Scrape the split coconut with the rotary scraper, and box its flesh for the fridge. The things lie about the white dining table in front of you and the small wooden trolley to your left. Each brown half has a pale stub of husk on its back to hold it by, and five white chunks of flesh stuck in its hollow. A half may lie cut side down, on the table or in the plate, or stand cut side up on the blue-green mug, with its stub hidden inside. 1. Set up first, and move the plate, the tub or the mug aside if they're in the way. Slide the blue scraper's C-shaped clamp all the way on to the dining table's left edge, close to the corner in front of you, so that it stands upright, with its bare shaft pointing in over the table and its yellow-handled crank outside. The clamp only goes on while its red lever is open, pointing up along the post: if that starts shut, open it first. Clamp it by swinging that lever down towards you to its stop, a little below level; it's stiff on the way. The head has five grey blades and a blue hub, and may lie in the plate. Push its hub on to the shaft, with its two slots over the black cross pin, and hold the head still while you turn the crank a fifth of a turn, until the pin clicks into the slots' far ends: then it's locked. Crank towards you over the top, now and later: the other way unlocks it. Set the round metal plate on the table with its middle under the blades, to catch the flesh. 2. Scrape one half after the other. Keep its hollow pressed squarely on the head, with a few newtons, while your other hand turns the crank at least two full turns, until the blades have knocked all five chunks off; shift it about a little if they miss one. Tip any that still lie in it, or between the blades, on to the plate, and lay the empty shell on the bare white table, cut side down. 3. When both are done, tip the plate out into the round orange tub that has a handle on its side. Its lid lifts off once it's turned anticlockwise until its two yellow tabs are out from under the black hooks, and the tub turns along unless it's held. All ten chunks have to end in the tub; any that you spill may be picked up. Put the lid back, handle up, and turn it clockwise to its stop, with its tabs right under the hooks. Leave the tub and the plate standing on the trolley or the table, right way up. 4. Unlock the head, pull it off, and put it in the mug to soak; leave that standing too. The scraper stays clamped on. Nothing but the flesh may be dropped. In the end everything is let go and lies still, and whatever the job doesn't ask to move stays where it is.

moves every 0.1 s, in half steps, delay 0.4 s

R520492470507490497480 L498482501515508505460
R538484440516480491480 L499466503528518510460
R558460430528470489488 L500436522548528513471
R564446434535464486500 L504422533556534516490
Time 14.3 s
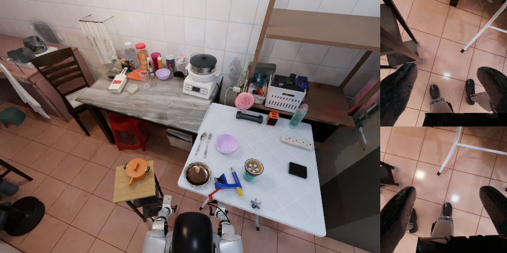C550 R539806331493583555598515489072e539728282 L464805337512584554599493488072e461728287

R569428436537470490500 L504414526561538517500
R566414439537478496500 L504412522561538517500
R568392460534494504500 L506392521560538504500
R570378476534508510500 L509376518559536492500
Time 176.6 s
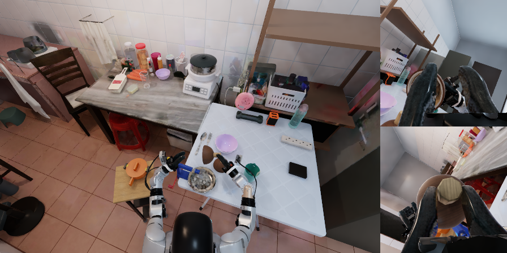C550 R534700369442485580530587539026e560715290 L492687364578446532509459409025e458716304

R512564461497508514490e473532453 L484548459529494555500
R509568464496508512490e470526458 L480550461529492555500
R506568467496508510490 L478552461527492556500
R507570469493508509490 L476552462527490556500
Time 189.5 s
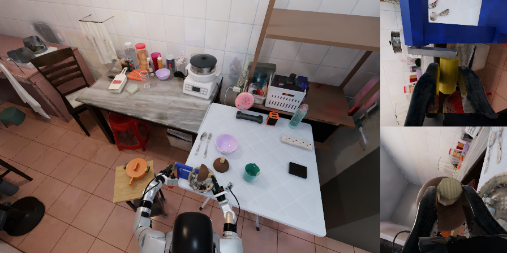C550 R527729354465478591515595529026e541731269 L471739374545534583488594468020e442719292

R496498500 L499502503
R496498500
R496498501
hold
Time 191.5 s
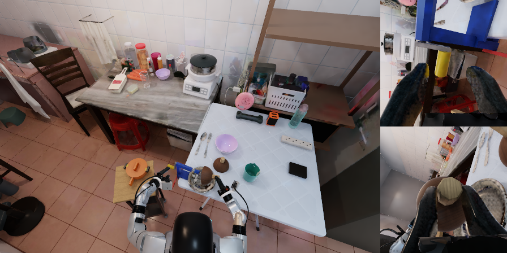C550 R533726351457498590538591519026e550729266 L469733362557538572502588452045e437718285

R532516494514506535490 L523446454458512450500
R532520498516508539490 L520448460459512452500
R530520499513508533490 L519452462461512455500
R525514499507508519490 L517458467466510462500
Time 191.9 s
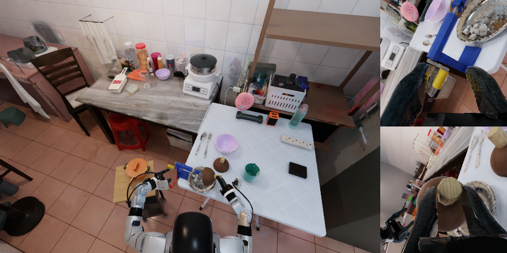C550 R535724350456505590546587518026e553728266 L472725354572536560520572433045e435718283

R519506499504506509490 L514464471470508467500
R515500500503506501490 L506478483482506481500
R515502500 L501490491493502492500
R513500499
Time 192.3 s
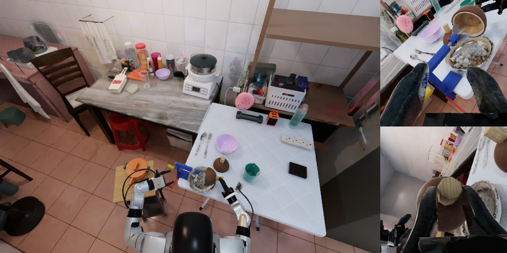C550 R538727349458489590527593524026e551729265 L476716347585525546531546417045e435718282

R513500499
R513500499
R513500499
R513500499
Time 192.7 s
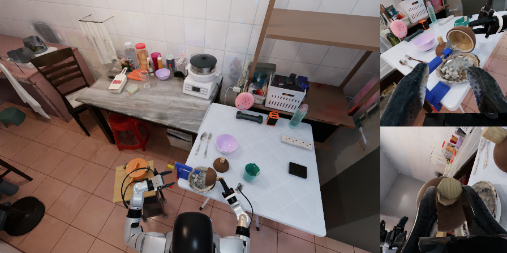C550 R538727349458487590525594525026e551729265 L478712345589520540533533411045e434718282

R511500500
R509498501
R504498500
hold
hold
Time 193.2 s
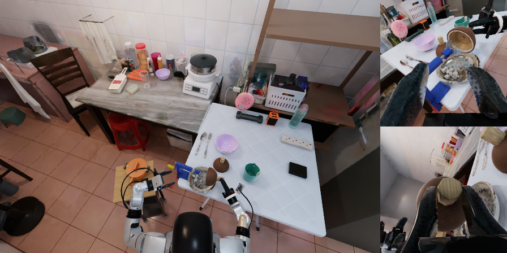C550 R539727349460487591525594524026e551729265 L478712344589519541533533412045e434718282

hold
R523500487492502486490 L500500500500500500495
R543500474484504470490 L500500500500500500495
R564498460478504455490
R572494454476504449490
R580492451474506446490 L474506495495490498500
R584492451474508446490 L447514491490478497500
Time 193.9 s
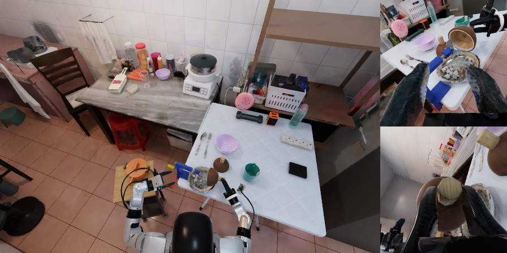C550 R543728347461495592533592519026e554727262 L478712344589520541533533412041e434718282

R589492454474508446490 L422518488488468496500
R593492457473510444490 L416514488487464494500
R601492466473514444490 L408516489487462494500
R607494472472518446490 L403518489486460493500
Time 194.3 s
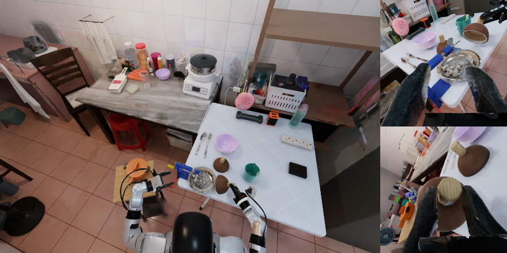C550 R554728340464519591559581506026e562721256 L475714344587521544537531412041e434718280

R620496487470524447490 L399522491486458493500
R634502496469530448490 L396528494484456493500
R643504518470536452490 L399534499483456494500
R648510531470540458490 L399540501482456492500
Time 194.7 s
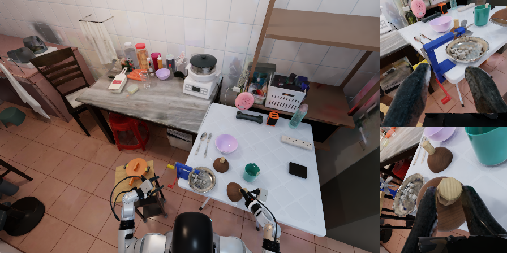C550 R568728333478544587582557492026e571711252 L460718342576525560555523420041e431718270

R649516544473546464490 L402550507482456492500
R650522548471550466490 L400556509481454495500
R635534541474546472490 L404560512479456496500
R624546526474540474490 L406560514479458496500
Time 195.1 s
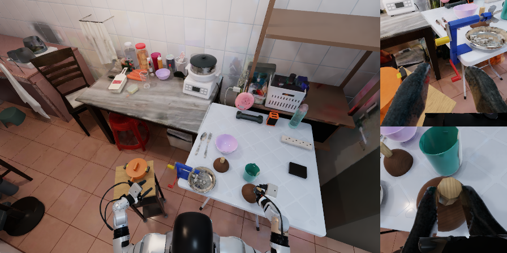C550 R588728335505561579592528473026e576703258 L443724341560530574574514435041e431717264

R587558502480528482490 L413560513481460497500
R555560491487516488490 L418558511481462497500
R533546487493510492490 L430554508482468498500
R525528497500506494490 L438550507484472498500
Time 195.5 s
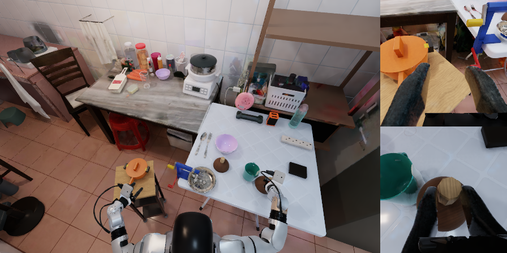C550 R610731348534567566586507449026e577699277 L425733344538538584590504457041e431717266

R520508496500506494490 L462534502488482498500
R517504493499504496490 L482520498494492500500
R513502490497504497490 L495508498
R513502490497504497490 L499506498
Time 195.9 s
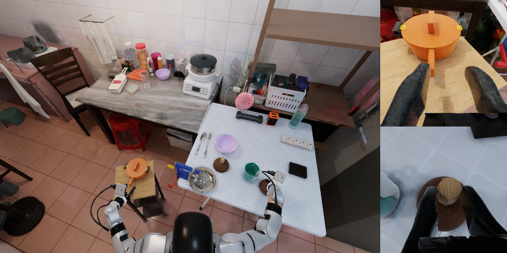C550 R614740348540569560583501444026e575700283 L414741346523544587597500475041e431717270

R513502489497504497490
R513502489497504497490
R511502489497506499490
R511502489497506499490
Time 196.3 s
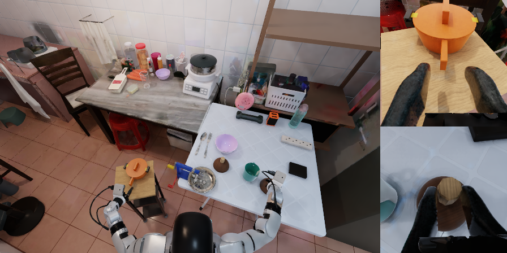C550 R615741348541568561583501444026e574700284 L410744346518547587598499480041e431717271

R511502489497506499490
R513502489497504499490
R513502489
R513502489496504500490
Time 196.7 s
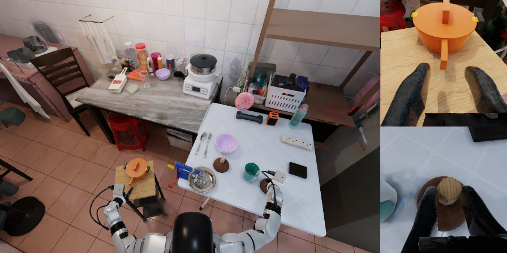C550 R615741348541567561583500444026e574700284 L410744346518547587598499480041e431717271

R513502489496504500490
R513502489496504500490
R511502489497504497490
R511502489497504497490
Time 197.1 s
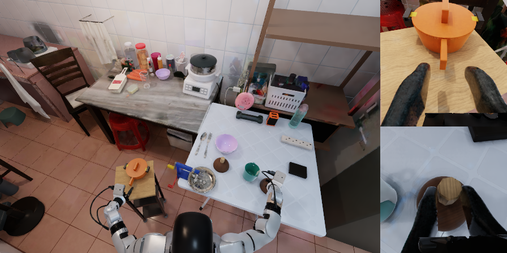C550 R615741348541567561583500444026e574700284 L410744347518547586598499480041e431717271

R506500493497502499525 L499508524
R500500500501500502525 L498518548501502502500
R493482481500502500521 L502532559
R487460462499504498505 L506544553
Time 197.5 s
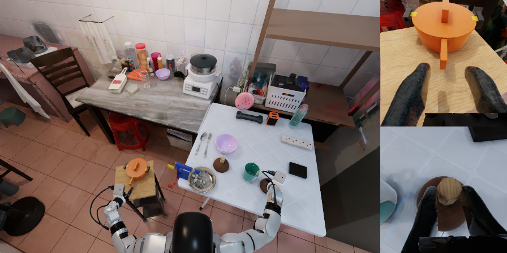C550 R615741349541567562583500444026e574700284 L410744346518547586598499480041e431717273

R471436460 L508536531
R459418473506500500500 L506526509
R451416479508500499500 L505516496
R450414477506502498500 L507504501
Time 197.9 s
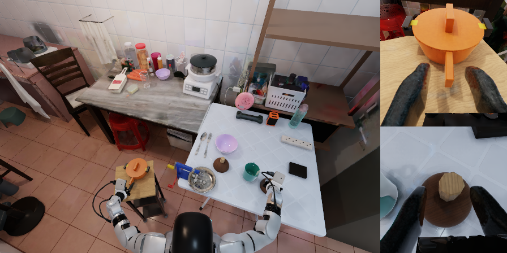C550 R614742346540569560583500445049e575701281 L410745355518545587598501480041e431715281

R469436487506502498500 L507504501
R491462493 L508502503
R509486494 L508502503
R515490494501506497500 L508502503
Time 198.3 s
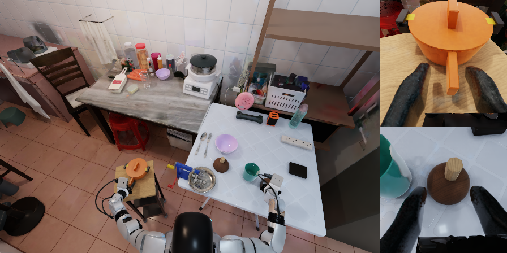C550 R605732340540569561584500445050e577701272 L410749358517547587598501480041e432714286

R515490494501506497500 L508502503
R515492494501506497500 L508502503
R515492494501506497500 L508502503
R515492494501506497500 L508500503
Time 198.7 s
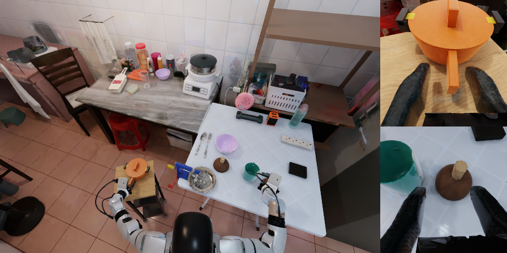C550 R601727340539568562585501447050e578701271 L410749357517547586598501480041e432714286

R516494496502506499500 L508502503
R514494497 L508502503
R516494496502506499500 L509500505
R515492494499506498500 L509500505
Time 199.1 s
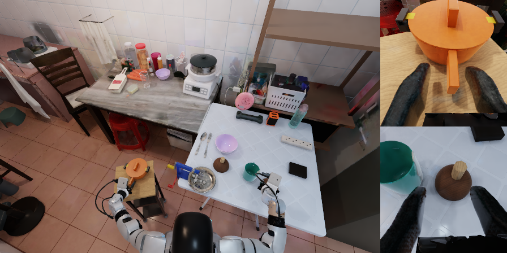C550 R601726339539568562584501446050e578701271 L410749357517547586598501480041e432714286

R515492494501506497500 L509500505
R515492494499506498500 L509500505
R516492496501506497500 L509500505
R516492496501506497500 L509500505
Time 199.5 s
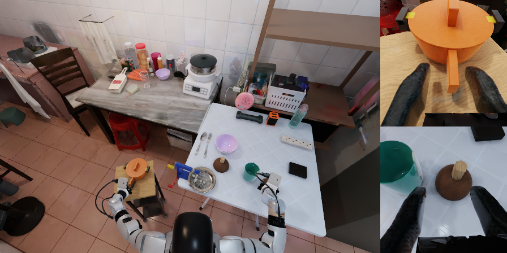C550 R601727340539568562584501446050e578702271 L410749357517548586598501480041e432714286

R517492495501506497500 L509500505
R517492495501506497500 L509500505
R490484506504498494522 L512500508500502500460
R462476517508490488522 L517500510500502500460
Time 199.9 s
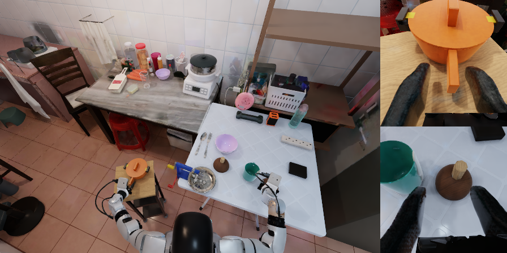C550 R601727339539568562584501446050e578702271 L410749357517548586598501480041e432714286

R433466527513482484513 L516500509500502500473
R422460531516480481500 L511502506499502498491
R416454533518480480500 L509502505501502497491
R416454533518480480500 L509502505501502497491
